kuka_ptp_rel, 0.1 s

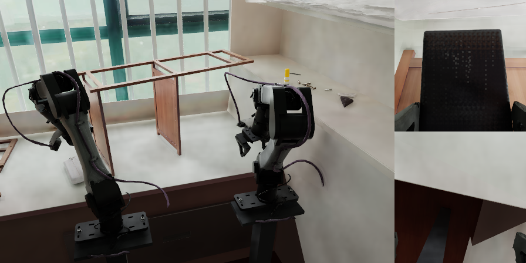R joints -15 55 38 -60 -6 -26, 170 -266 114, 22 5 -97, 21 -98 0, 89. L joints 23 124 102 -75 30 -81, 392 317 112, 10 -50 -86, 96 26 -5, 72. Camera -728 187 728, 85 -23 -48, -26 -96 0

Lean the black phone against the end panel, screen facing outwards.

R: GRIP(89.6)
L: PTP_REL {A1 -0.11, A2 0.44, A3 -0.14, A4 0.51, A5 -0.06, A6 0.08}
L: GRIP(30.8)
